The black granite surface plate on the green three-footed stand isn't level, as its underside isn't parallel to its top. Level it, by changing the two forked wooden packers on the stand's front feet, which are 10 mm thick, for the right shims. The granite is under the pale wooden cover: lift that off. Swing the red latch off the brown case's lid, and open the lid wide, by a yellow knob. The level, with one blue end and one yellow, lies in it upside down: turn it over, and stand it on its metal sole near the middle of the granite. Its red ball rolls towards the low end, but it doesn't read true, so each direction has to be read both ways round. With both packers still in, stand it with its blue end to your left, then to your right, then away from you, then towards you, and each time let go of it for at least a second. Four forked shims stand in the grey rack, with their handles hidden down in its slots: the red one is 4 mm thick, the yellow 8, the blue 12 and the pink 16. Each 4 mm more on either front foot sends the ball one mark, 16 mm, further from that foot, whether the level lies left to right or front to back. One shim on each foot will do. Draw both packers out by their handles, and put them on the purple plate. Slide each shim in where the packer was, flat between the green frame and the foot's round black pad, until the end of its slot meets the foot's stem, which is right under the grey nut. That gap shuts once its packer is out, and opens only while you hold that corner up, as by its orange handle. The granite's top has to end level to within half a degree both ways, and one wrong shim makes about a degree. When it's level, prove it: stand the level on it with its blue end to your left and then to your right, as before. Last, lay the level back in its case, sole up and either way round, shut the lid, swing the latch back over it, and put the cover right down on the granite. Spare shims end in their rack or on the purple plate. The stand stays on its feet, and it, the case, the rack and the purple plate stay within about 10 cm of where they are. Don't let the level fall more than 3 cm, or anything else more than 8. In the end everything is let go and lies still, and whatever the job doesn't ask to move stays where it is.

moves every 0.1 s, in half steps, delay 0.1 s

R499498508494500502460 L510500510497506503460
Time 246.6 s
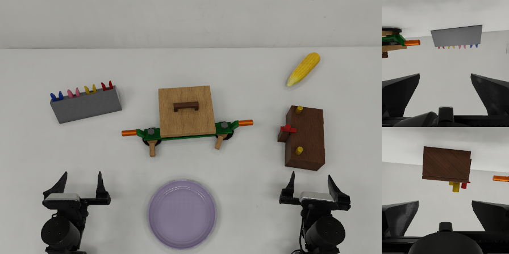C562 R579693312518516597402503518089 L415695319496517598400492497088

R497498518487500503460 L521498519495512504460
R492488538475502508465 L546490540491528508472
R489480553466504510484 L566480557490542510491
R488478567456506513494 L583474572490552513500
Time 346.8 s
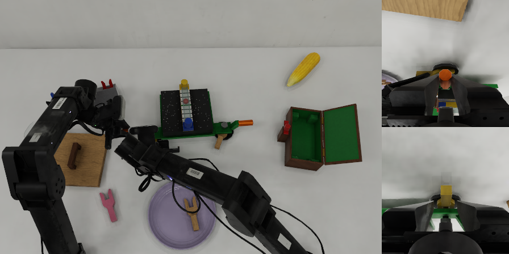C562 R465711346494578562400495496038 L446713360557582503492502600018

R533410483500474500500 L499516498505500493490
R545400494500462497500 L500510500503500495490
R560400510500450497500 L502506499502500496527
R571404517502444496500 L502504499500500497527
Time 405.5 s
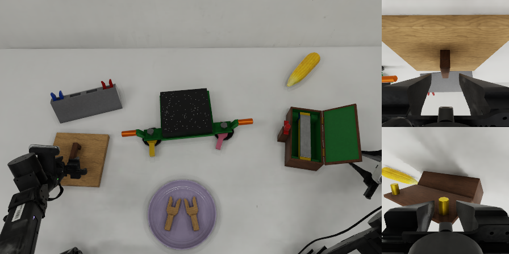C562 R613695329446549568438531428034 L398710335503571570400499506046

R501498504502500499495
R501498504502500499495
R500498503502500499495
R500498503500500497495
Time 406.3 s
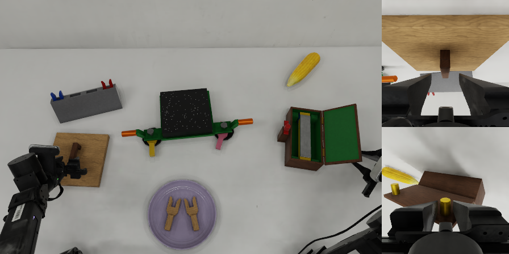C562 R613695330446549568438532428022 L398710335503571570400499506046

R500500500500500500495
R500500500500500500495
R500500500500500500495
R500500500500500500495
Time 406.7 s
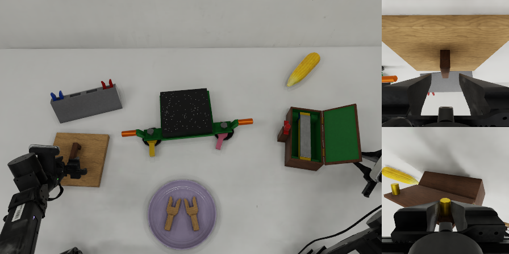C562 R613695330446549569438532428017 L398710335503571570400499506046

R500500500500500500495
R500500500500500500495
R499494498500498497508
R497490500502496493500
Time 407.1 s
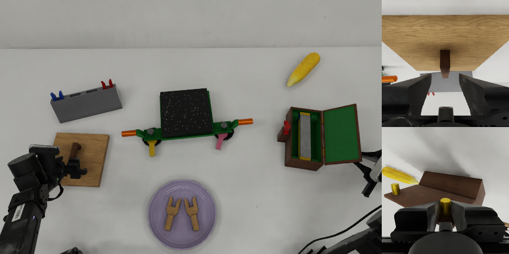C562 R613695330446549569438532428017 L398710335503571570400499506046

R487476500505488481500
R477464501509482470500
R463456502508476460500
R454454504507470455500
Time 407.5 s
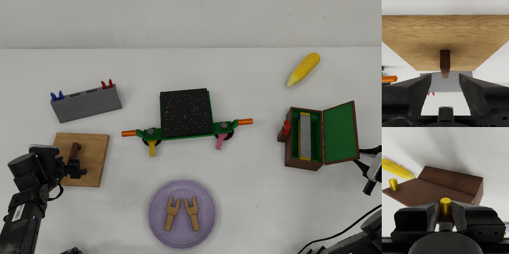C562 R609691331448554566450543425017 L398710335503571570400499506046

R445462506502466452500
R440468508500464453500
R435480507493464454500
R431488508487464456500
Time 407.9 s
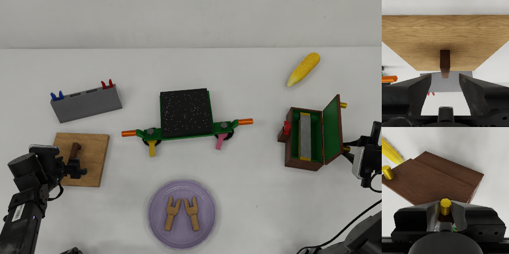C562 R596684332455572553487554416017 L398710335503571570400499506046

R431502508480466457500
R434512508476470458500
R440524508471474459500
R444532507467478460500
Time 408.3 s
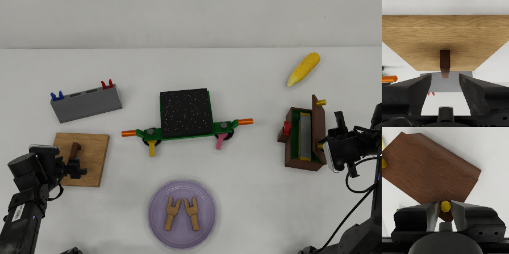C562 R583686334468588534517541410017 L398710335503571570400499506046

R453540505465484464500
R461542503468490467500
R474536503473494473500
R481530502477498478500
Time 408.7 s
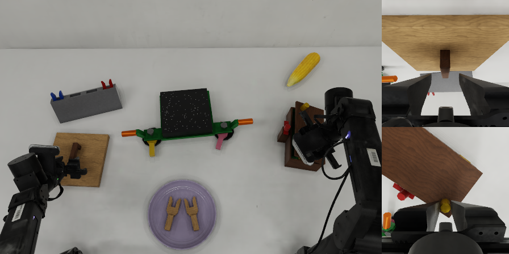C562 R573694336488599510534513407017 L398710335503571570400499506046

R488520502486500486500
R491514502491500492500
R494504502496500498523
R497502503499500498523
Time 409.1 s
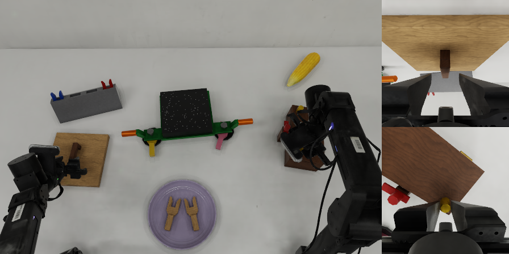C562 R571699336497600500536501407021 L398710335503571570400499506046

R498500501500500500514
hold
R501492502
R501482502
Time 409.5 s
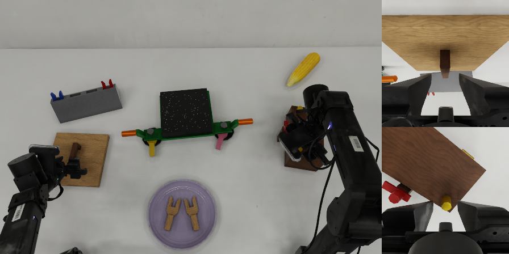C562 R571698337497600500536501407039 L398710335503571570400499506046

R498466507505510503500
R495454512509518508500
R490456529511534514500
R486464543512544518500
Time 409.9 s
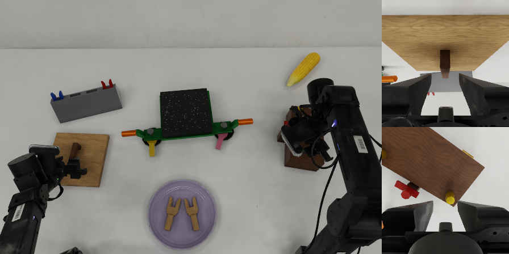C562 R570691339494600505529507404039 L398710335503571570400499506046

R480484558506552523500
R478496567502554527500
R478508562493550526500
R481512555486546524500
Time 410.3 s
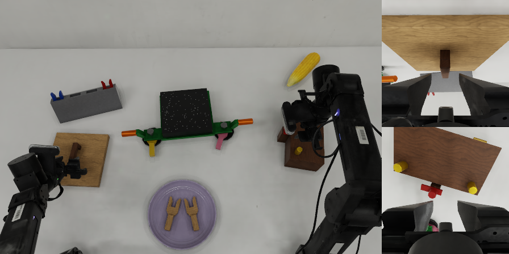C562 R568688351483598512497512401039 L398710335503571570400499506046

R487516534484532518500
R491516515483522514500
R497508505491510508500
R497504503495504504500
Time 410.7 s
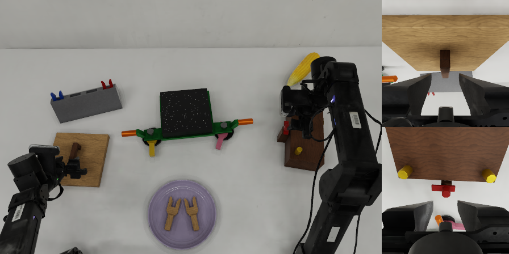C562 R567690357475597508478502403039 L398710335503571570400499506046

hold
R500502503
R500504503
R500504503
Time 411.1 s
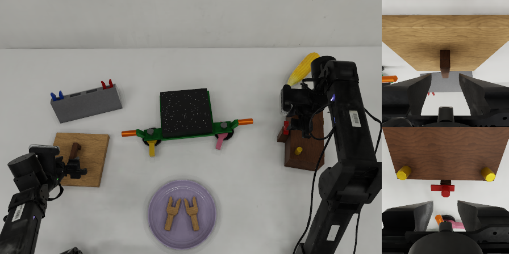C562 R566690357474596506477500403039 L398710335503571570400499506046

R500504503
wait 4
R500506500 L502506506
R500514500 L502510512
R500522503 L504518520
R501524504 L502524524
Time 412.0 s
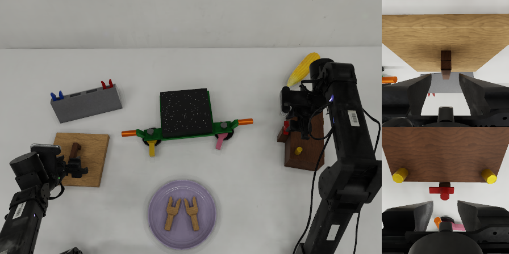C562 R566694357474596505477498403039 L398712337504571570400499507046

R501520504 L501520523
R500514503 L498514520
R500506503 L499508514
R500500503 L498504510
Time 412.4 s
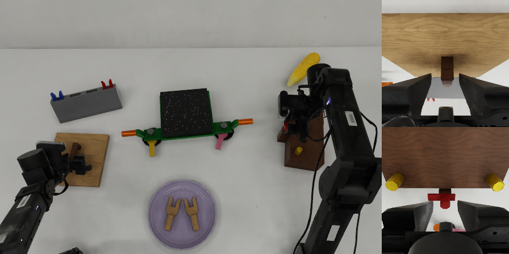C562 R566698357474596505476498403039 L399716340504572570400500506046

R500496503503500500460 L498500504501498502460
R500496503503500500460 L497500503501498502460
R500496500502500499475 L498500501500498500468
R501496502502500499485 L500500500500498500485
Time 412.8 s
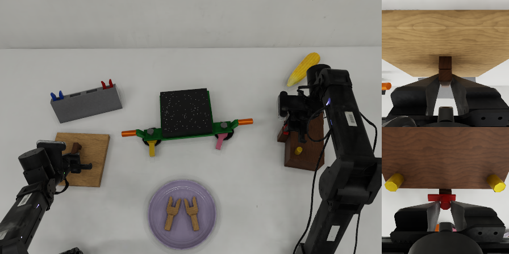C562 R566698357474596505476499403016 L399716341503571570400499506016

R501496502502500499485 L500500500500498500485
R501496502502500499485 L500500500500500500485
R501496502502508499490 L500488500
R501496502502516499490 L501476502
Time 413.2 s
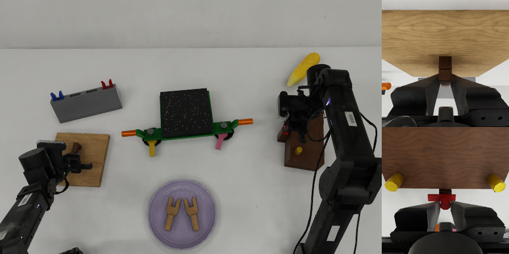C562 R566698357474596506475499403016 L399716341503571570400499505016

R501494502502536499490 L507440502500512500490
R503494503502550499490 L512406508503522500490
R501494504500560500490 L538396518503540500490
R502494506500564500490 L563408520500552500490
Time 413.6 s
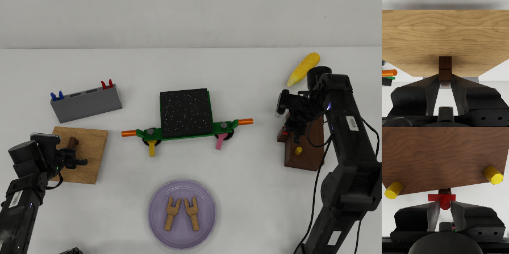C562 R567698358477596513450500413016 L401701343511571569401499516016

R503494503500568500490 L599442529500558500490
R503494503500570500490 L620468538502558499490
R503494503500568500490 L633484545502558499490
R504494502501568502490 L634484550504558499490
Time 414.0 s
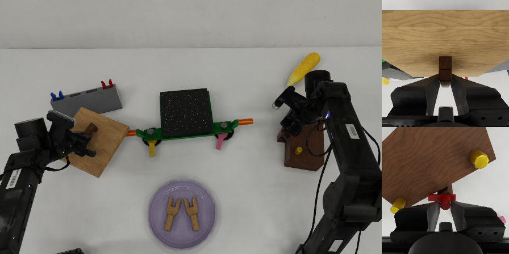C562 R568698358483597520423500437016 L419695350532573561411500546016

R504494502501568502490 L636482551504558499490
R504494502500568500490 L636484551504558499490
R504494502500570500490 L636484549503558497490
R504494502503570500490 L636486546503558497490
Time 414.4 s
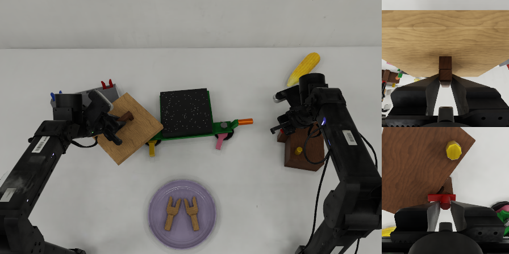C562 R570698358493597525404500473016 L445694362551573546433500574016

R504494502503566500490 L635488544503558497490
R504494502502562499490 L634488543502558496490
R503494500502548499490 L626488536502556496490
R503494500502536499490 L616490531500552497490
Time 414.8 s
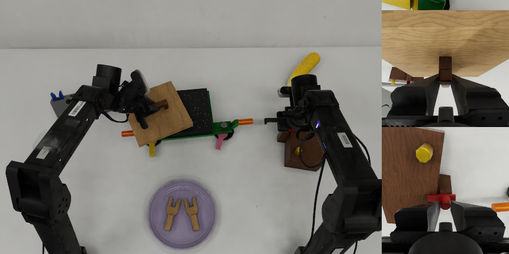C562 R571698357504597526401500516016 L475693374565572524467499594016

R503492503502518499523 L595496520497544497490
R503492503502508499523 L574504511497536497490
R503494503502502499518 L547516500495524497490
L529522497495516497490
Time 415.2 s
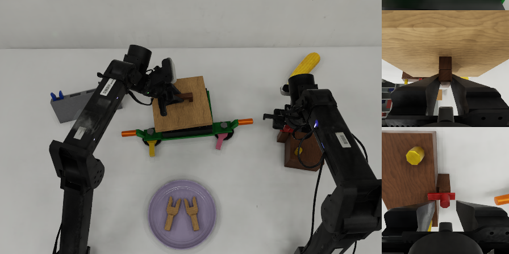C562 R571697357506596526403500523036 L489693380568572511486498599016

R503492500 L513518494496510495490
R503486500 L508512494499506496490
R504476502 L508502494501504494490
R504472502 L507492496501504494490
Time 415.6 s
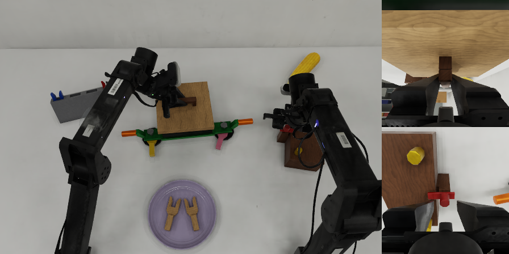C562 R570696357506596526403499523037 L491699379568573506490501599016

R503476500 L507484496502504493490
R502482499 L506488495501504494490
R501488486505500496500 L506492495499504496490
R502492475509498495500 L506490495501504494490
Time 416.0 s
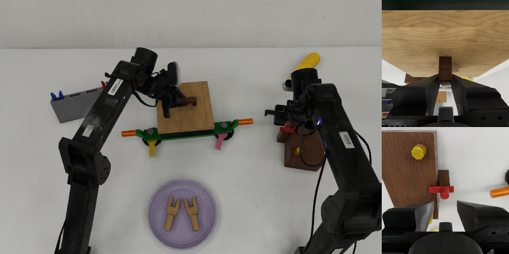C562 R570692356506596526403499523037 L491698380568573507490500600016

R500486450520494496500 L506494495499502496490
R501482435530490496500 L503500497
R498474416539486494500 L502496499
R496472410543486493500
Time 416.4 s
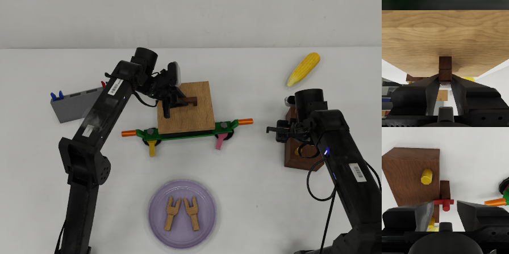C562 R570690343505592538402497519037 L492697379569572506491500600016

R497472414540486493500
R499474423536488494500
R501480448526492494500
R500486466519494495500
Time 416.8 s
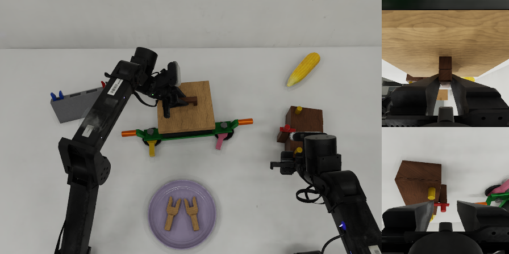C562 R568685324502581559401496509037 L492697379569572506491500600016

R503492487512498495500
R504494499507500496500
R505494506
R505494506
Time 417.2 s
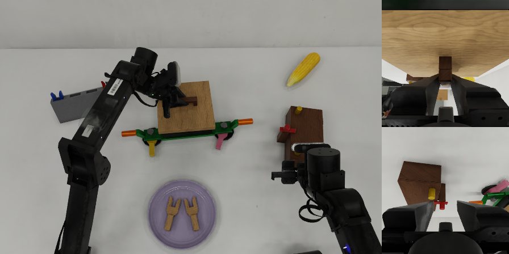C562 R568684320502578563400496507037 L492697379569572506491500600016

R505494506
R505494506
R504496505
hold
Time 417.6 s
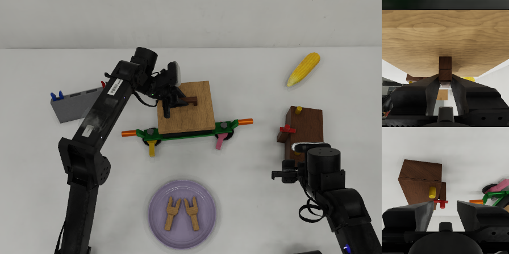C562 R568684321502577564400497507037 L492697379569572506491500600016

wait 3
L501502502
L501506502
L501512502
L501518502
